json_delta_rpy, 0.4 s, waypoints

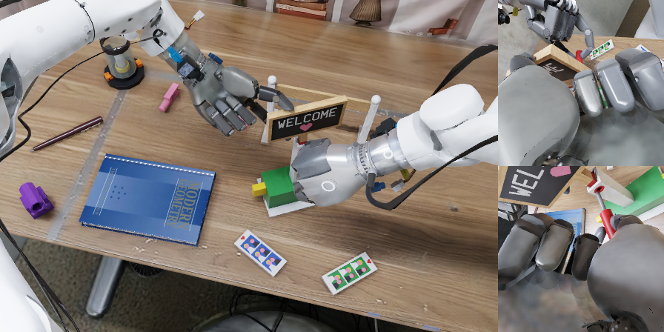R 463 35 177, 65 27 -71, 49 -86 12, 12, tips -39 -154 231, -38 -173 231, -11 -138 135, 9 -142 131, 21 -151 119. L 502 102 253, -52 -85 3, -4 -1 -100, 66, tips -63 135 231, -64 216 230, -18 148 133, 0 151 127, 13 162 117. Camera 28 57 903, 51 11 -86, 20 -98 0

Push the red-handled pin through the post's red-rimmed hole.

{"right": {"position": {"x": 3.5, "y": 2.8, "z": -2.0}, "rotation": {"roll": -0.1, "pitch": 0.4, "yaw": 0.2}, "grip": 0.00, "thumb": {"thumb_x": 0.0, "thumb_y": 0.1, "thumb_z": 0.0}, "middle": {"middle_x": 0.1, "middle_y": 0.1, "middle_z": 0.1}}, "left": {"position": {"x": -0.2, "y": -0.5, "z": 0.8}, "rotation": {"roll": 0.3, "pitch": -0.3, "yaw": -0.5}, "grip": 0.24, "thumb": {"thumb_x": -0.1, "thumb_y": -0.1, "thumb_z": 0.0}, "index": {"index_x": 0.2, "index_y": -0.4, "index_z": 0.1}, "middle": {"middle_x": 0.1, "middle_y": -0.1, "middle_z": 0.1}, "little": {"little_x": 0.0, "little_y": 0.1, "little_z": -0.1}}}
